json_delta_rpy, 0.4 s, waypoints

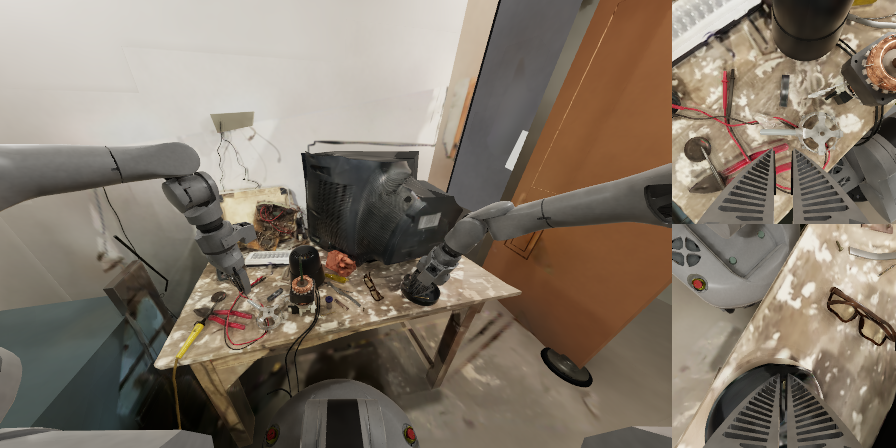R 416 -272 27, 23 22 -95, 68 66 32, 5. L 332 310 128, 12 -7 -99, -53 -85 0, 19. Base. Camera -121 26 589, 89 -1 -45, 0 -100 1

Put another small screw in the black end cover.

{"right": {"position": {"x": 1.8, "y": -0.9, "z": 1.2}, "grip": 0.15}, "left": {"position": {"x": 0.1, "y": 0.0, "z": -0.2}, "rotation": {"roll": -0.1, "pitch": 0.0, "yaw": 0.0}}}
